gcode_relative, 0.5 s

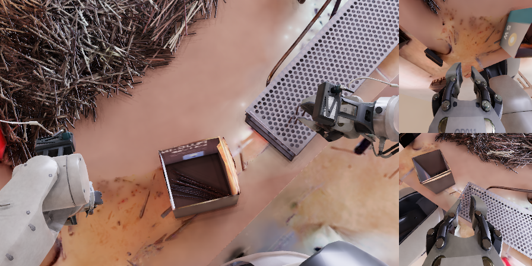R 348 -287 179, 58 61 -54, 72 -70 -1, 18. L 402 164 198, 0 0 -100, -31 -95 0, 20. Camera 149 62 1383, 22 -13 -97, -50 -86 0

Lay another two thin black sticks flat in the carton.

T1 G91 G1 X-1.5 Y-36.7 Z-15.8 A3.7 B-3.8 C0.6 S18.4
T2 G91 G1 X0.0 Y0.0 Z0.0 A0.0 B0.0 C0.0 S20.4
